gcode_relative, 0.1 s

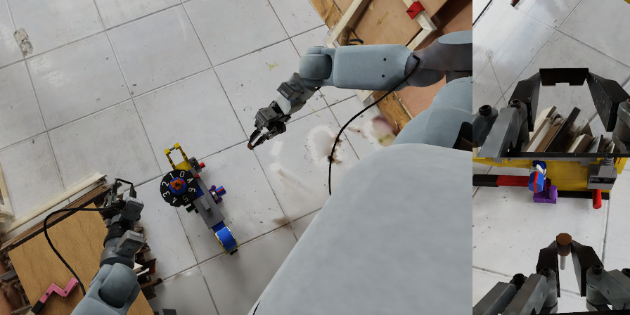R 324 -296 129, 16 70 -70, 97 -23 1, 13. L 521 16 181, 65 -62 -45, -73 -34 -59, 42. Camera 124 44 1181, 19 -26 -95, -80 -60 0

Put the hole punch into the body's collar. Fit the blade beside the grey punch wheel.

T1 G91 G1 X20.9 Y17.0 Z3.2 A4.3 B-1.3 C-1.9 S0.0
T2 G91 G1 X-5.6 Y-19.7 Z4.0 A-3.8 B3.1 C5.2 S0.0
